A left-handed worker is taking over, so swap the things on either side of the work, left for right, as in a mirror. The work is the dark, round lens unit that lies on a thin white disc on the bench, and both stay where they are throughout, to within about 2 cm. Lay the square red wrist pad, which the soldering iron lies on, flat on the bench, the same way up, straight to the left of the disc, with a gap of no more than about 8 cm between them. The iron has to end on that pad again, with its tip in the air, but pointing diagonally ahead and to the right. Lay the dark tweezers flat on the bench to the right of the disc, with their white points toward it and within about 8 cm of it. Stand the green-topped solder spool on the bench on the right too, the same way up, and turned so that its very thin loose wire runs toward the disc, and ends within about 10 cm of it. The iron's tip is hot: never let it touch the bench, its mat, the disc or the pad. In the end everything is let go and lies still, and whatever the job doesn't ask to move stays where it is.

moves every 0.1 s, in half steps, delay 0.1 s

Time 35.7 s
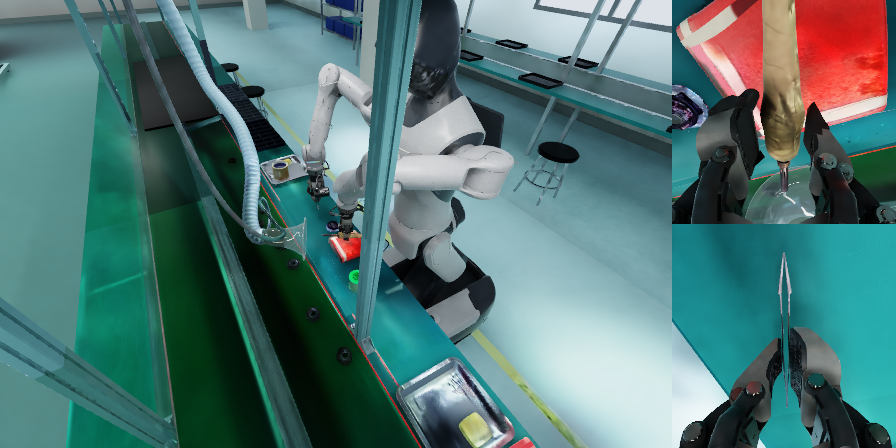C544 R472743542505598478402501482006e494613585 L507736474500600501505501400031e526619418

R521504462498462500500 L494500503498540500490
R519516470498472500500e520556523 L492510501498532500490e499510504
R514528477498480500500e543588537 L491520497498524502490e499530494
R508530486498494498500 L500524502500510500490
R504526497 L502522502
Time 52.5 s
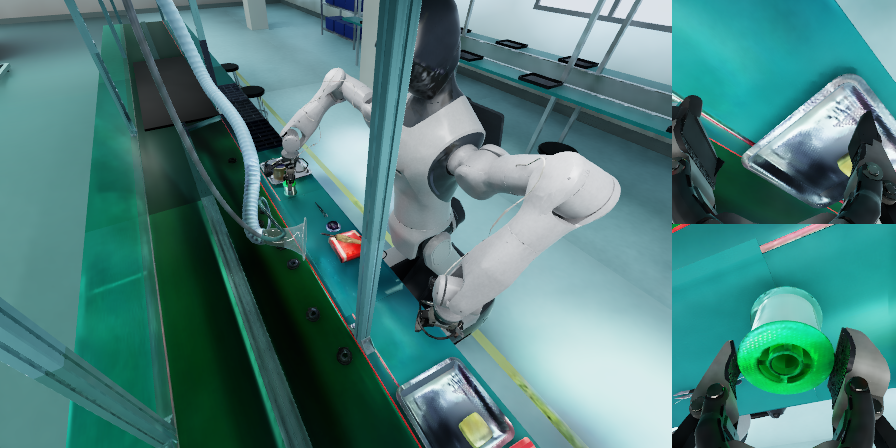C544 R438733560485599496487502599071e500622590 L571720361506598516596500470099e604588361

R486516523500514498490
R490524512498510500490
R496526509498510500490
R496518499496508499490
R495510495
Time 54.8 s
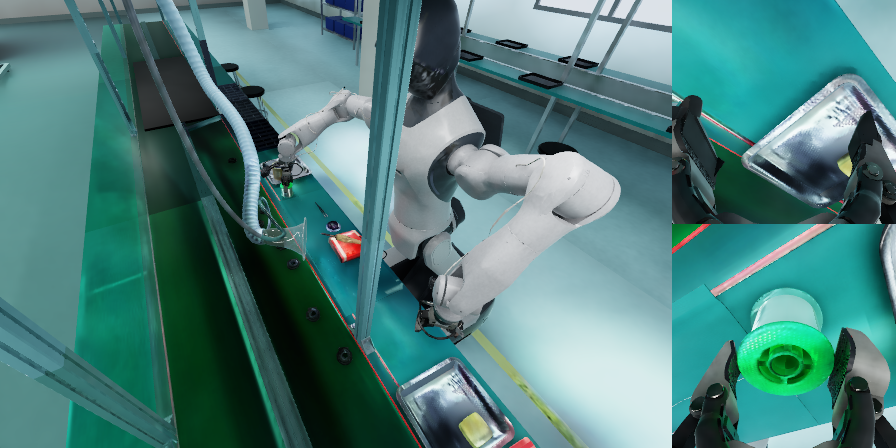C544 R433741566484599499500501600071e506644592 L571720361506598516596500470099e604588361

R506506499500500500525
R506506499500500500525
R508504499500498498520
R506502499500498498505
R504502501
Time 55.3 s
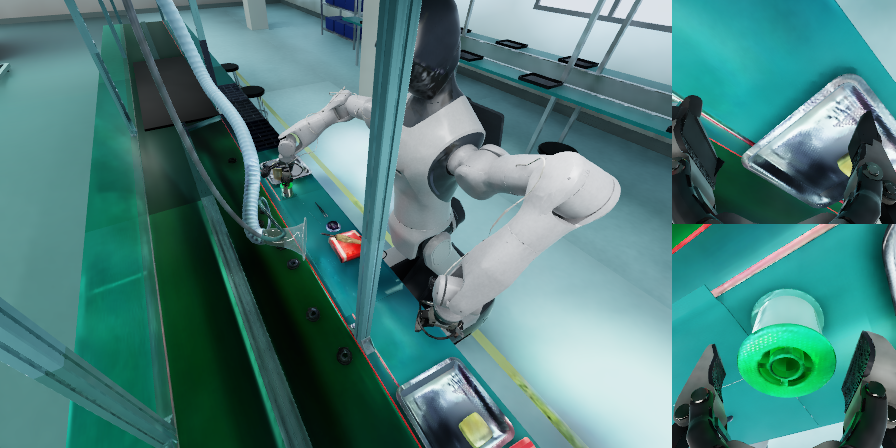C544 R433741566484599498500502600095e506643592 L571720361506598516596500470099e604588361

hold
hold
R500470500500500500509
R500440500500500500509
R494426503504498501514
R500456512508496501510
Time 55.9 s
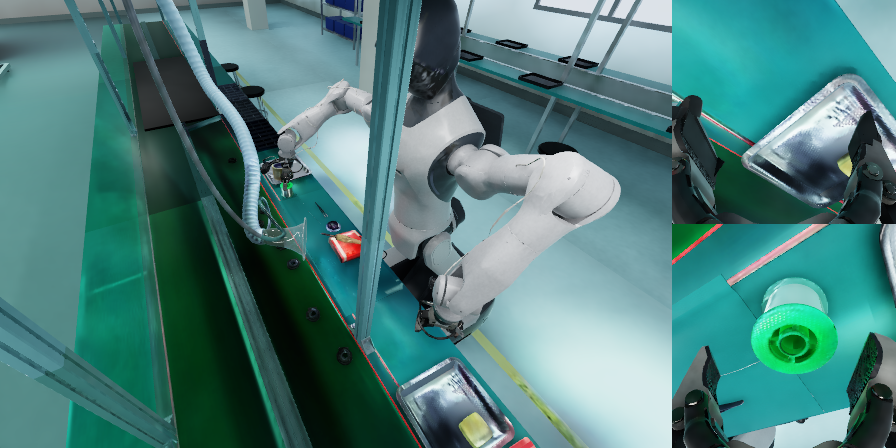C544 R433736565484599495502505600102e504635592 L571720361506598516596500470099e604588361

R497450517506498501506
R497432505502498502510
R491418504503498504509
R493450505502498502505
R492482503
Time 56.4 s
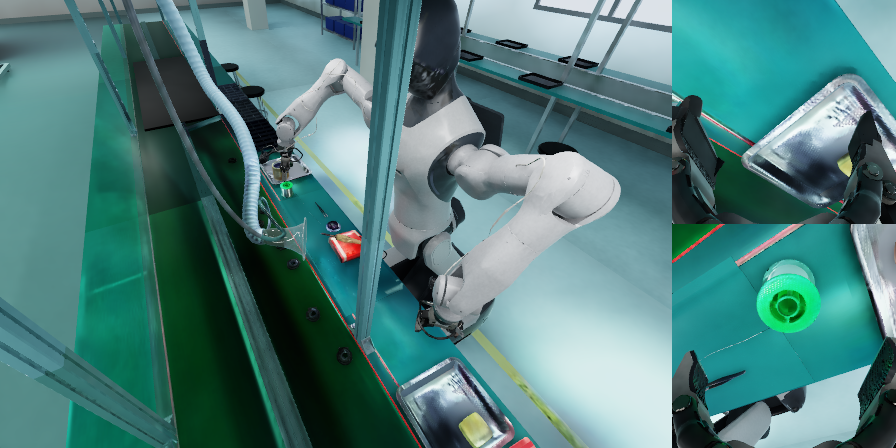C544 R434722566485599498500502600119e499611588 L571720361506598516596500470099e604588361

hold
hold
hold
hold
hold
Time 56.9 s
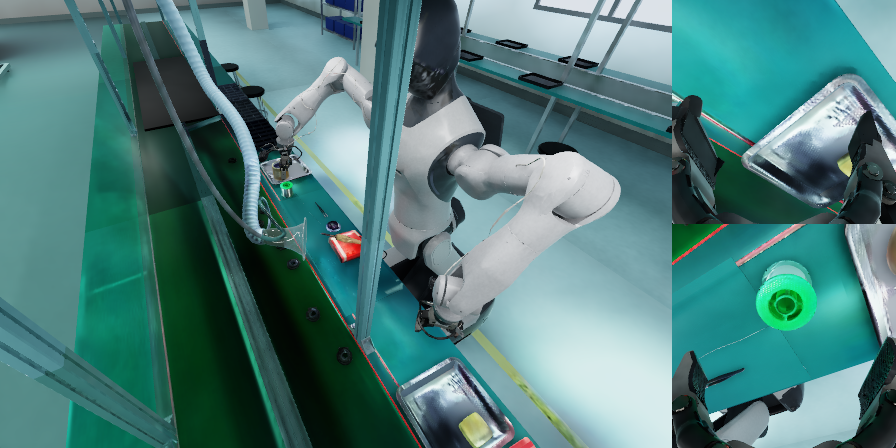C544 R433719566485599499499501600120e500610588 L571720361506598516596500470099e604588361

hold
hold
hold
hold
hold
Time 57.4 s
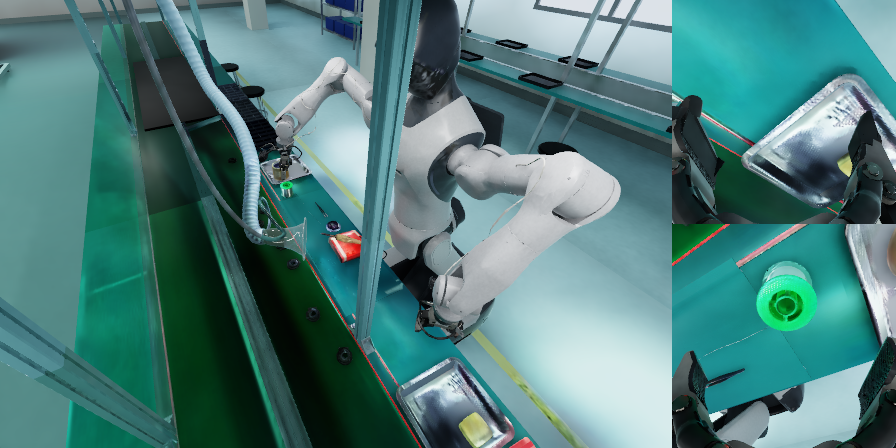C544 R433719566485599499499501600120e500610588 L571720361506598516596500470099e604588361

hold
hold
hold
hold
hold
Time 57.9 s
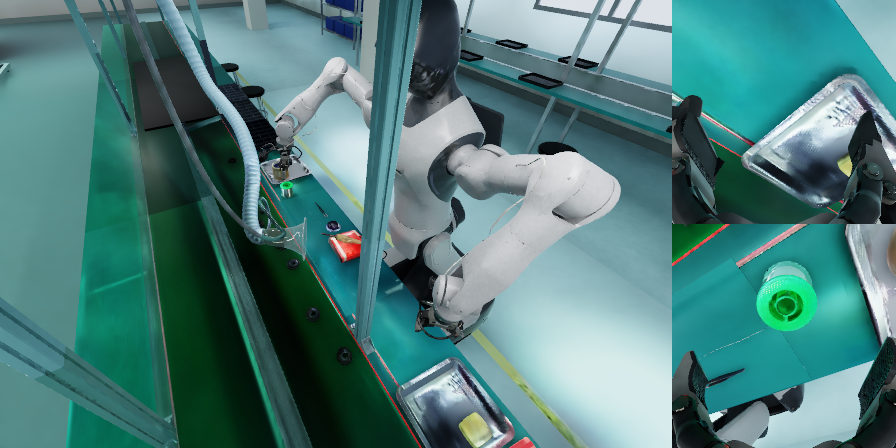C544 R433719566485599499499501600120e500610588 L571720361506598516596500470099e604588361

done
